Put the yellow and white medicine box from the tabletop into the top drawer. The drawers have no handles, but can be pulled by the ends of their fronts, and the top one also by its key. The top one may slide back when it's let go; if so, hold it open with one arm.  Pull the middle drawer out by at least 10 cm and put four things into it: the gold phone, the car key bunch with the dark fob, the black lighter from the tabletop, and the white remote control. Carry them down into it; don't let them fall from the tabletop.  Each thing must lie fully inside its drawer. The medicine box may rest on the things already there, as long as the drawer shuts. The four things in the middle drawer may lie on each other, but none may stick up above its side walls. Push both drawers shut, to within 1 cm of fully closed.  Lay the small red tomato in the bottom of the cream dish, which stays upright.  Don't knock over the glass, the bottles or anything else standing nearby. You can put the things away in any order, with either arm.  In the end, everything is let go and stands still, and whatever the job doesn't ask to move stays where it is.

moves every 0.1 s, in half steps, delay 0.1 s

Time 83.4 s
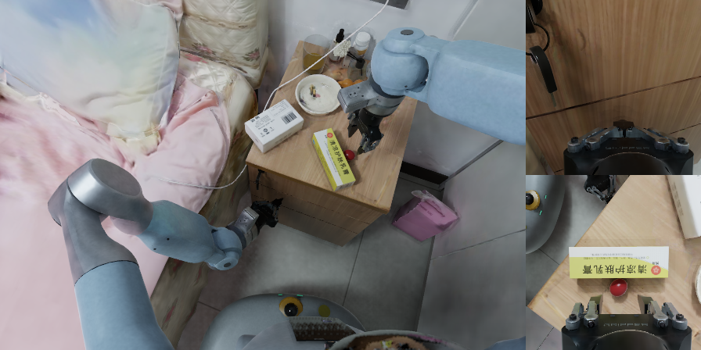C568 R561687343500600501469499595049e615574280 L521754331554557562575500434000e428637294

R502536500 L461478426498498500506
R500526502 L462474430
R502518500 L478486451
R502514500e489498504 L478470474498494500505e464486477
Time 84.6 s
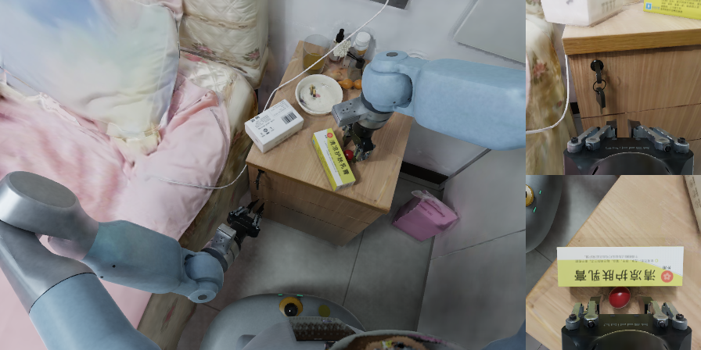C568 R561699343500600500469500595049e613578284 L504729321543553573586501449016e409624282

L483446503500488498509
L479434506502484498507
L490456500500490498500
R500502500500500500469 L490458498500492498506e476492473
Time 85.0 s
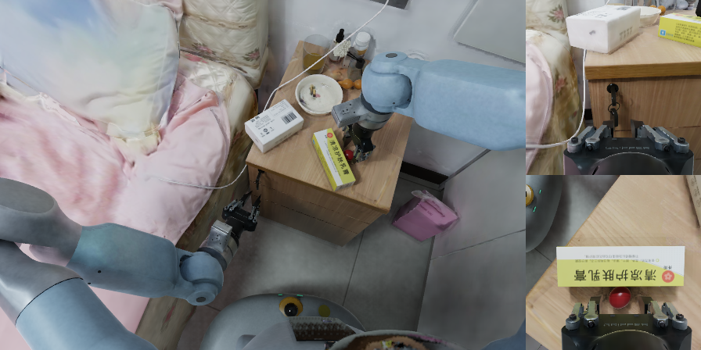C568 R561699343500600500469500595049e613579284 L501718324537551578590501457025e405620278

R500500500500500500469 L481448503500488498505e470490466
R500500500500500500478 L488462500501490496500
R500500500500500500489 L501486494
R500500500500500500489 L501504492
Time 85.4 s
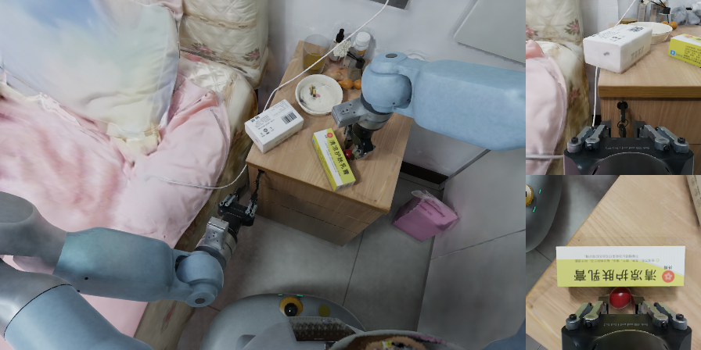C568 R561700343500600500469500595030e613579284 L498710325532550581593500463029e401618274

R500500500500500500489e494492499 L502506490
R500484500e493484495 L502506490
R502468500 L502506490
R500454500 L501506492
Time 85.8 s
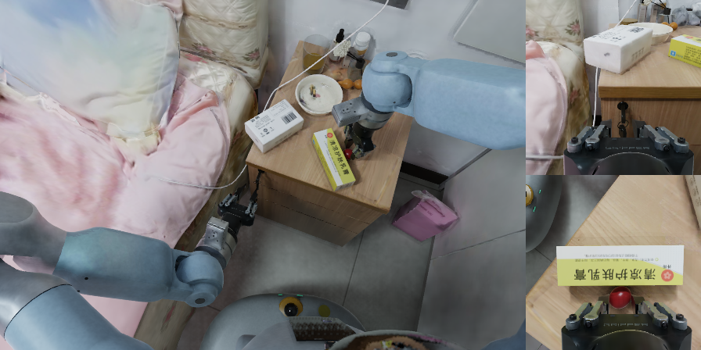C568 R561698343500600500469500595030e612577284 L498709325532549581593500464029e401618274

R498454498 L501506492
R498458498 L501504492
R498472498 L501504492
R498478498 L501504492
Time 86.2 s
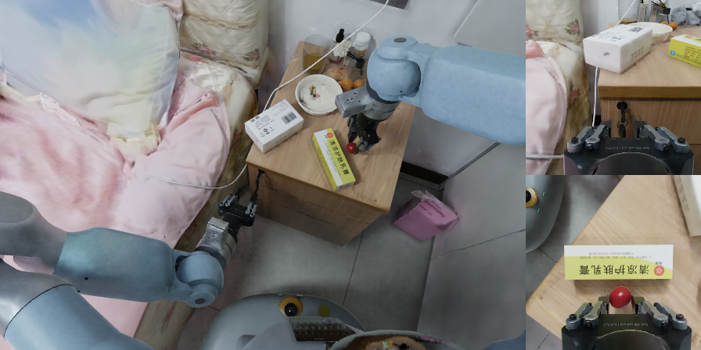C568 R562690343500600500469500595030e612573282 L498710325532550581593500463029e401618274

R498480498 L501504494
R498480498 L501504494
R498482498 L501504496
R498484498 L501504496
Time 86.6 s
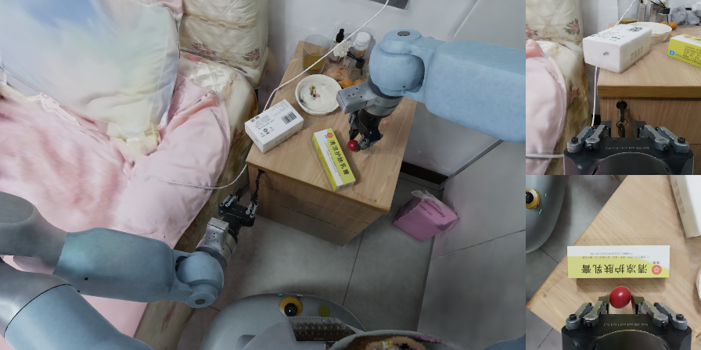C568 R561687343500600500469500595030e612571280 L498710325532550581593499463029e401618274

R498484500 L499504496
R498484500 L499504496
R500486500 L501504496
R498492498 L501502496
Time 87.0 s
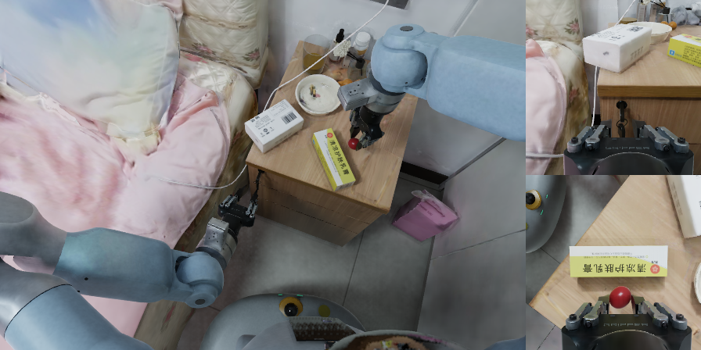C568 R561684343500600500469500595030e612570280 L498710325532550581593499463029e401619274

R498496498 L501502496
L501502496
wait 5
R491500529506490499490 L507512518
R479498557513482498490 L516520535
R472498574516478499490 L517516542
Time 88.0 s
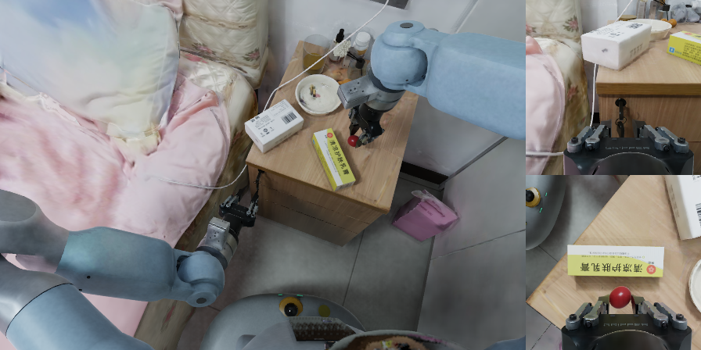C568 R560683346500600503465498594030e611570280 L499712326532551580593499463029e402619275

R472498574516478499490 L512512533
R475500573514478499490 L511512528
R472498574514478499490 L510510522
R474498577516480499490 L507506520
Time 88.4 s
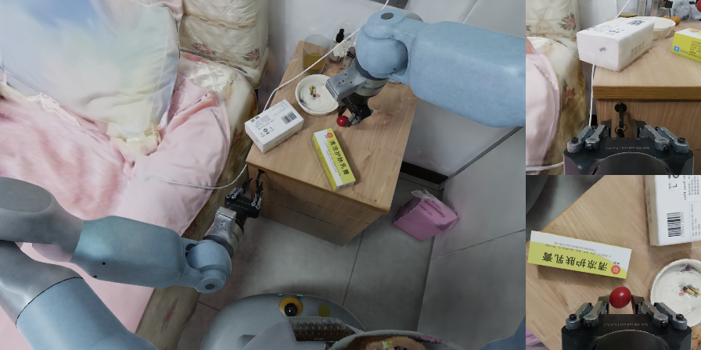C568 R555683360500599513450489586030e605572285 L502714332532550580593500463029e406620279

R474498575516480499490 L505508515
R473500572514480499490 L507508518
R472500574514478499490 L507508516
R472498574516478499490 L507506518
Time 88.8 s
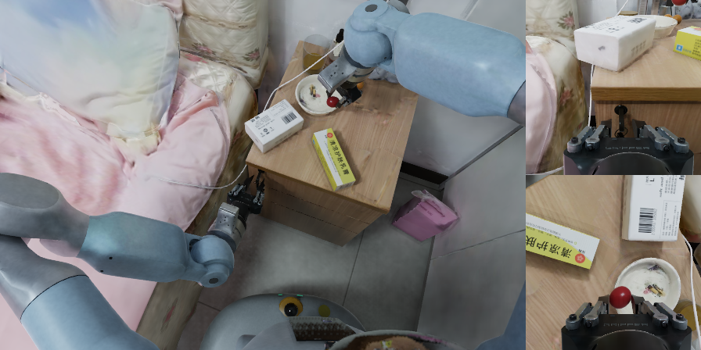C568 R549682375498597524437481575030e599575289 L503716334532550580593500463029e407621281

R478520563514484501490 L504504511
R485540548508488499490 L503500507
R492548535504492499490e492548523
R493532525504496499490e501540516
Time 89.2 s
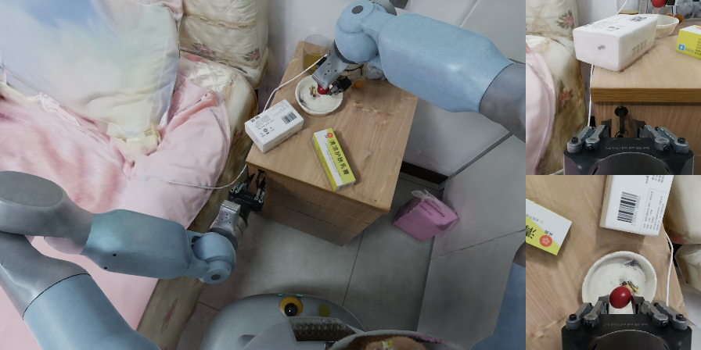C568 R545687386496595531429475566030e595580292 L503717336532550580593500463029e408622282

R494526513
R499526508
R501528506
R499524504
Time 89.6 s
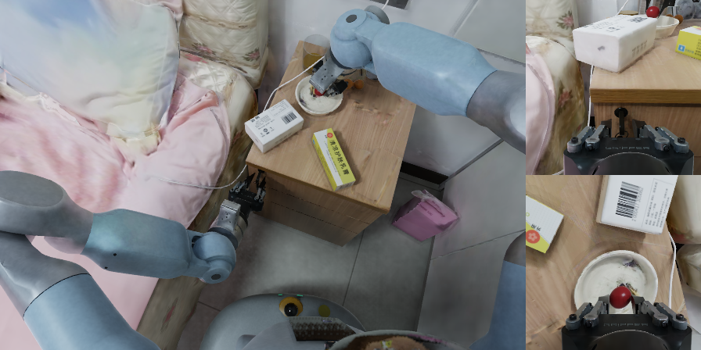C568 R545692388495595532428474564030e595586295 L503717336532550580593499463029e408622282

R499518504e509524506
R499514504e511524504 L500500500500500500471
R500514500 L500500500500500500471
R502514500 L500500500500500500481
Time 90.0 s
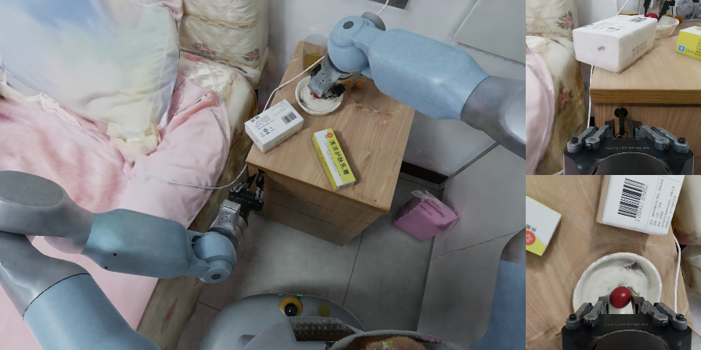C568 R544695389495595532428474564030e596590296 L503717336532550580593499463013e408622282

R502514502 L500500500500502500495
R500514502 L500500500500502500495
R502508502500500500514e510518502 L500498500500500500495
R502504502500500500514e512518502
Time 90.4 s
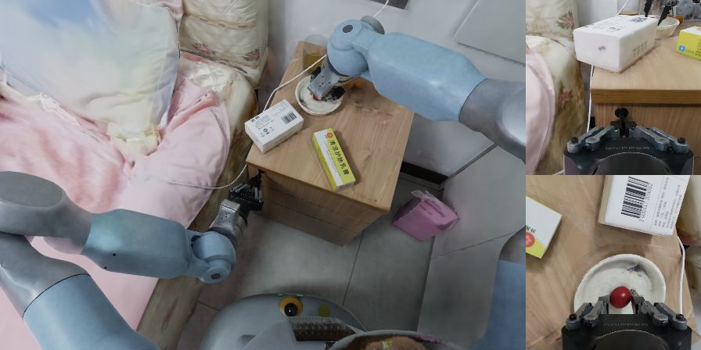C568 R544697388495595532428475564031e596591296 L503717336532550580593499463007e408622281

R500502502500500502511
hold
hold
hold
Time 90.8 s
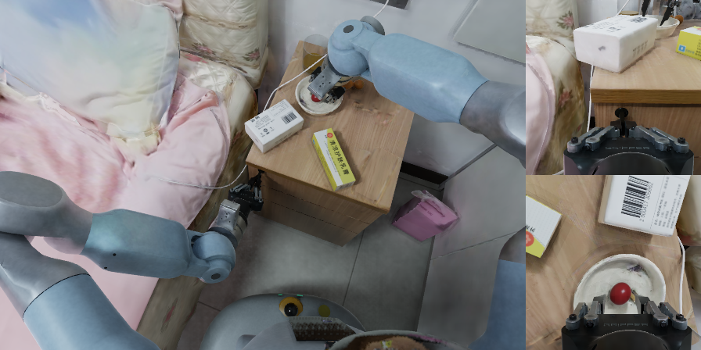C568 R544698389495595532428474564042e597593296 L503717336532550580593499463007e408622281

hold
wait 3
R500472490 L492500478
R501444482 L484500456
R500452488 L486500463
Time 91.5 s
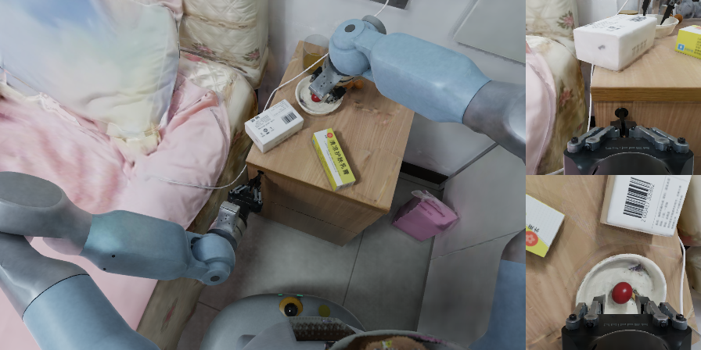C568 R545695388495595532428475564042e598592295 L502717334532550580593500463007e408622281

R500458476502490498500 L485500459
R504456456501478496500 L479500445
R502462468501482496500 L482500454
R499484469501476496500 L482502452
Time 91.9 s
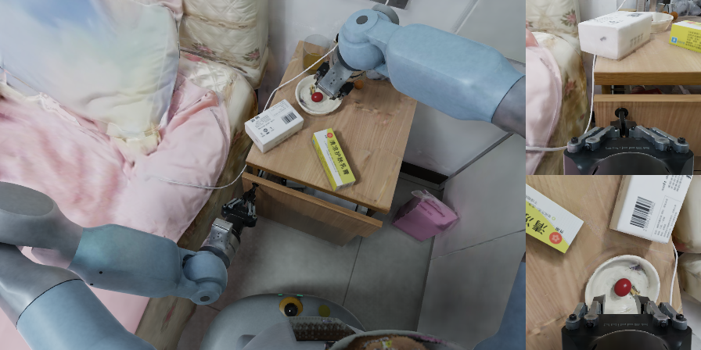C568 R546685383493594533422475558042e603585292 L499717325532550580593500463007e404623277

R502500458499466494500 L476500441
R505500470501478496500 L482500454
R501500472501476496500 L482502454
R501500462501466494500 L478502443
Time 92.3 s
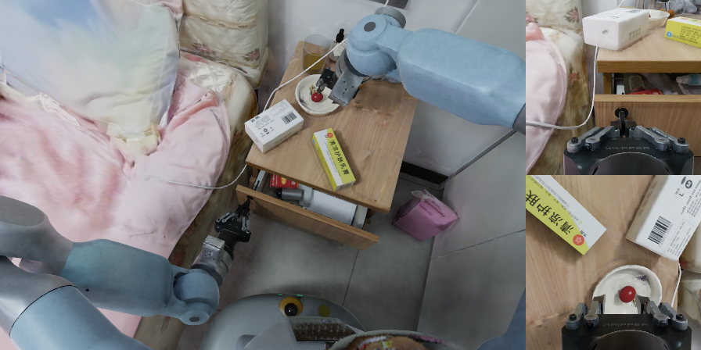C568 R546684377490594532412477542042e608581288 L495717316532550580593500463007e401624273

R503498472501478496500 L482502452
R502500466501478494500 L482502452
R502500456501466492500 L477500439
R502500466499478496500 L481502450
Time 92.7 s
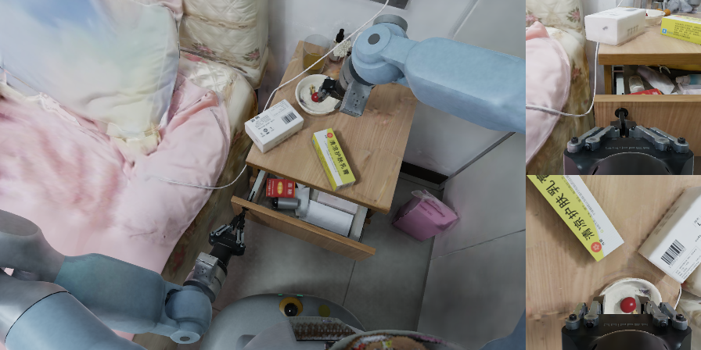C568 R546684371488594531405480524042e611579286 L492716307532549581593500462007e398625268

R503500460499478496505 L484502456
R506498446501468492505 L480502452
R509498428502464488510 L485502459
R506500422502464488508 L493502480
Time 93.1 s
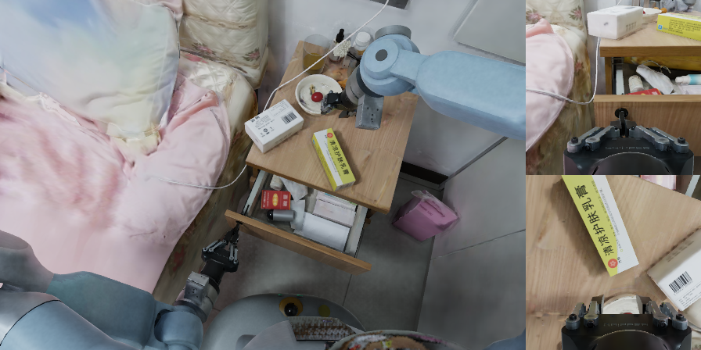C568 R548684363487595529401485504047e616577282 L488716299532549581593500463007e394626263

R501500441499474492505 L497502493
R505502442499480492511e508474477 L499502494
R506498442502480490510e507468473 L499502494
R507500438501480492508 L499502494
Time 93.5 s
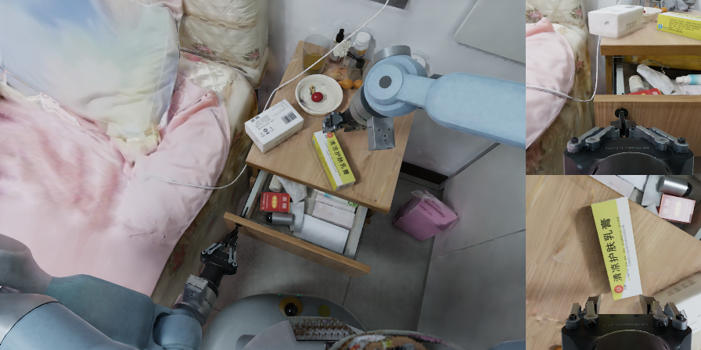C568 R549684351488595528401492486057e620573277 L488716298532550581593500463007e394626262

R505500450501484494500 L499502494
R504502458501488494508 L499502494
R502500468501490494507 L499502494
R503500472501492496505e496480487 L499502494
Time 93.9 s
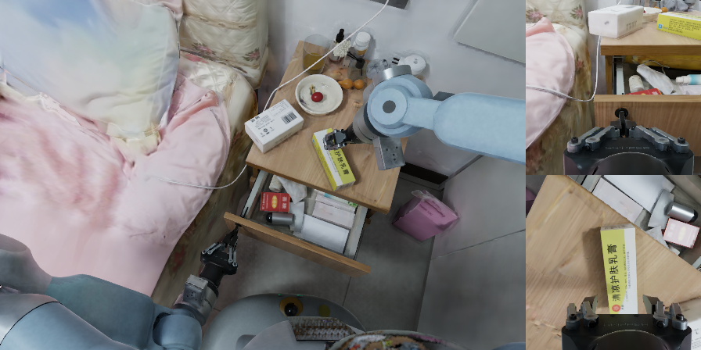C568 R550683342490595528403496476066e622570273 L488716298532550581593500463007e394626262

R504500478501494496500e494478489 L499502494
R503500482501494496500 L499502494
R501500486 L499502494
R501500484500496498500 L499502494
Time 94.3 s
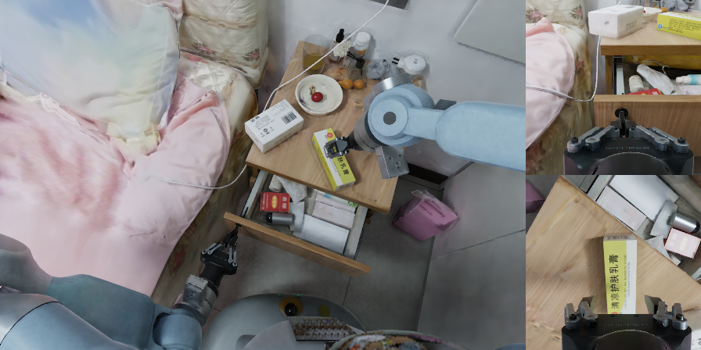C568 R550683338491596528404499472068e622567271 L488716298532550581593500463007e394626262

R503500484500494498500 L499502494
R503500486e491484492 L499502494
R501500492e489484494 L499502494
L499502494
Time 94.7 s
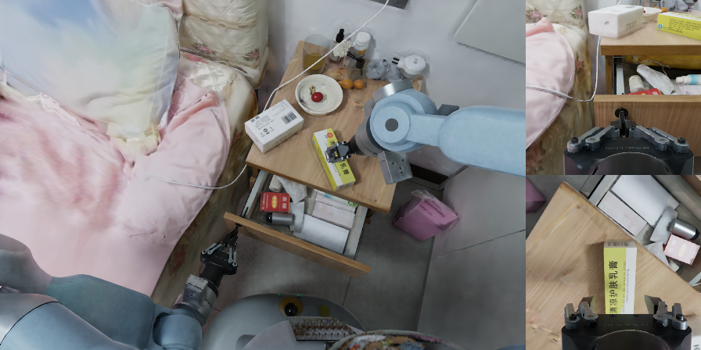C568 R551683336490596528405500469068e622566270 L488716298532550581593500463007e394626262

L499502494
L499502494
L499502494
L499502494
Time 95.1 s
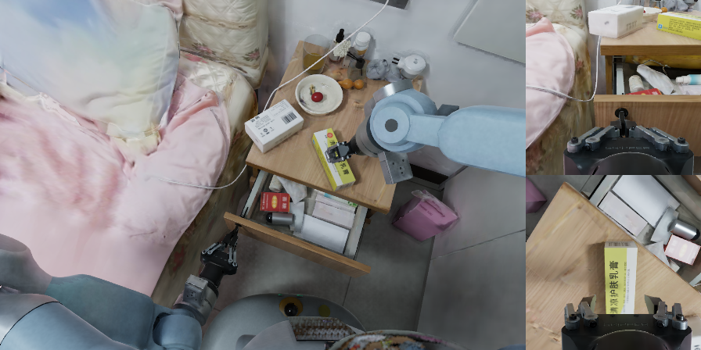C568 R551683336491596528405500469068e621565269 L488716298532550581593500463007e394626262

L499502494
L499502494
L499502494
L499502494
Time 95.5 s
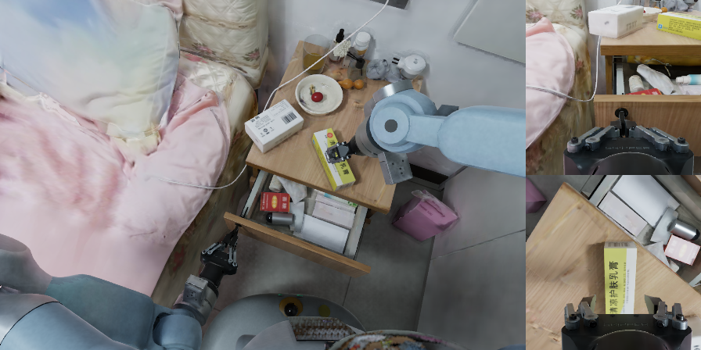C568 R551683336491596528405500469068e621565270 L488716298532550581593500463007e394626262

L499502494
L499502494
L499502494
L499502494
L499502494
L499502494
L499502494
R497524506 L499502494
R494546513 L499502494
R496554513 L499502494
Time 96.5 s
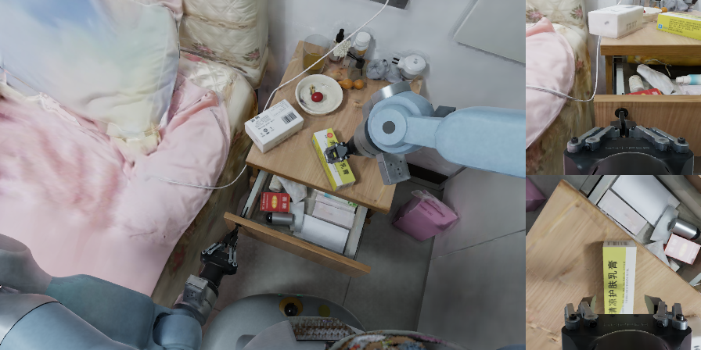C568 R550686337491595528405500469068e620566271 L488716298532550581593500463007e394626262

R497544514 L499502494
R498532512e480506521 L499502494
R498528510e479502516 L499502494
R502524511 L499502494
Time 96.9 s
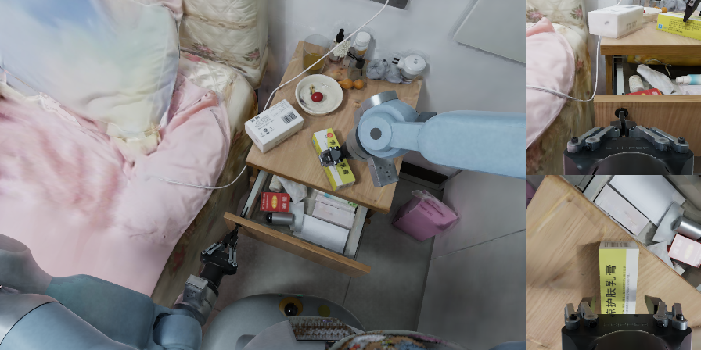C568 R549694338490596528405500469068e617569276 L488716298532550581593500463007e394626262

R502524509 L499502494
R501516506 L499502494
R500506502 L499502494
R502500502500500498467 L499502494
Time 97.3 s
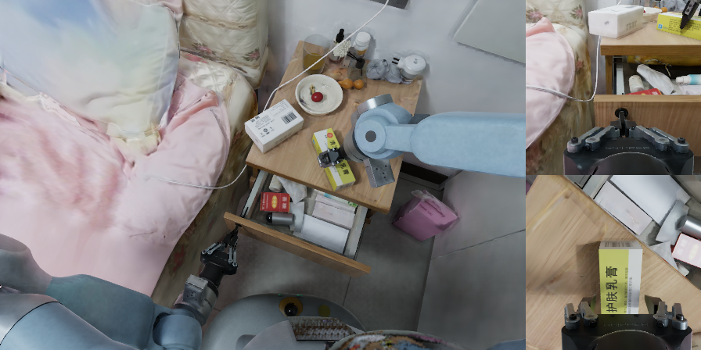C568 R549697339491596528405500469068e615571278 L488716298532550581593500463007e394626262

R502500502500500498467 L499502494
R502500502500500500475 L499502494
R502500502500500500490 L499502494
R502500502500500500492 L499502494
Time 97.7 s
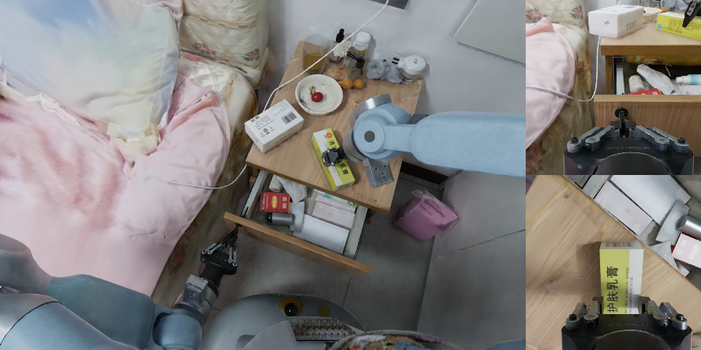C568 R549698339491596528405500468044e615570278 L488716298532550581593500463007e394626262

R502500502500500500492 L499502494
R502500502500500500492 L499502494
R504486499 L499502494
R505470495 L499502494
R503448492 L499502494
R502436490 L499502494
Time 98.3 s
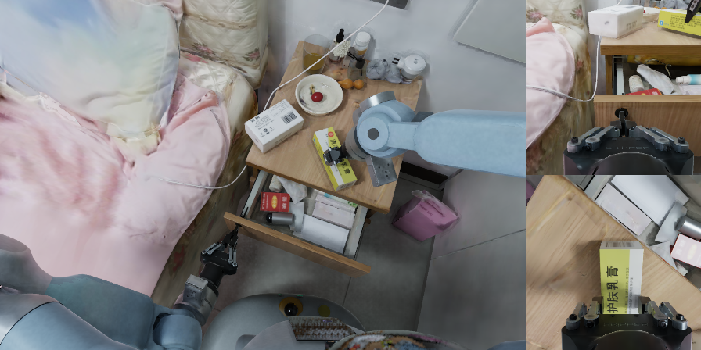C568 R549694339491596527405500469044e616568276 L488716298532550581593500463007e394626262

R503434494 L499502494
R503440496e496456465 L499502494
R502464498e492470478 L499502494
R502486500 L499502494
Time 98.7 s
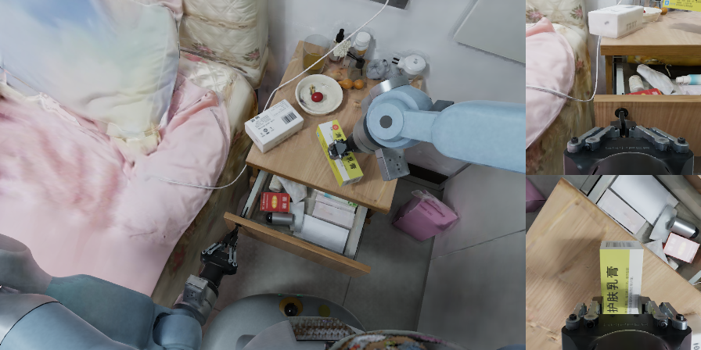C568 R550682337491596528405500469044e617562270 L488716298532550581593500463007e394626262

R503502496 L499502494
L499502494
L499502494
L499502494
L499502494
L499502494
R493500474500488500490 L499502494
R483500448500478500490 L499502494
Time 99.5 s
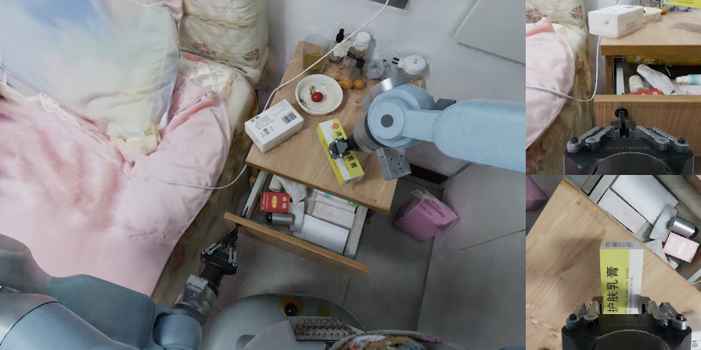C568 R550682337491596528406500467044e617561269 L488716298532550581593500463007e394626262

R474500430500472500490 L499502494
R473498426500468500490e507482475 L499502494
R478498441500474502490e498478477 L499502494
R484500442500476500490 L499502494
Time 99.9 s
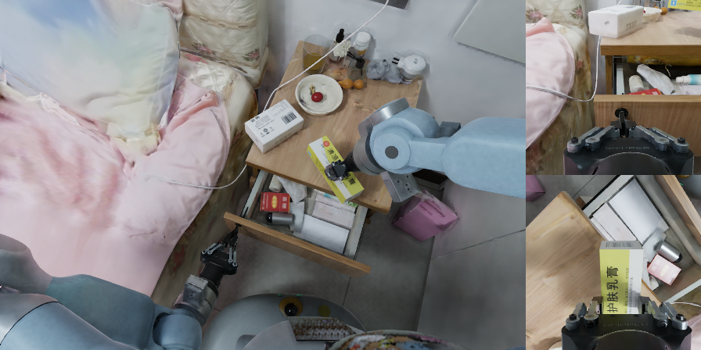C568 R545682324485596526414500450044e620559265 L488716298532550581593500463007e394626262

R481500436500472500490 L499502494
R481500440498476500490 L499502494
R480504441498474500490e493482484 L499502494
R479508437500466500490e489480484 L499502494
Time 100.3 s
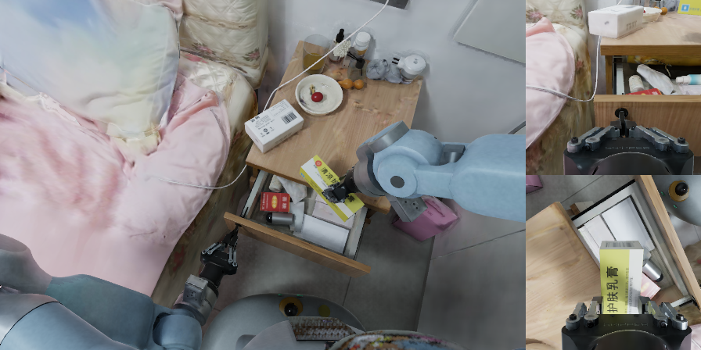C568 R542682313481596522424500435044e621558262 L488716298532550581593500463007e394626262

R490526445500462500490 L499502494
R497538461500462500490 L499502494
R504556476498464500490e494514523 L499502494
R507564483498464500490e480510531 L499502494
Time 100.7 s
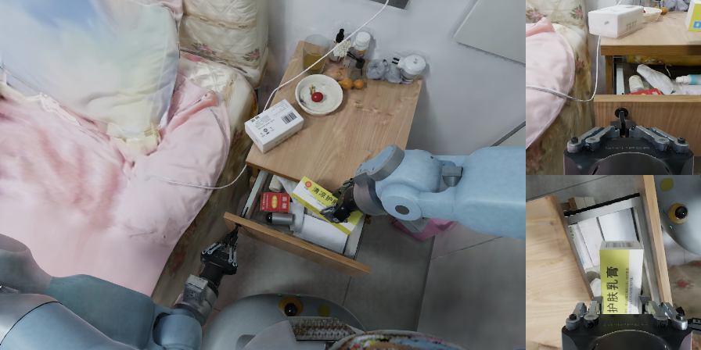C568 R539688304476595517445501417044e621559262 L488716298532550581593500463007e394626262

R514572492498474500490 L499502494
R511574498498482500490 L499502494
R507572497498486500490e479530547 L499502494
R503572496498492500490e475532548 L499502494
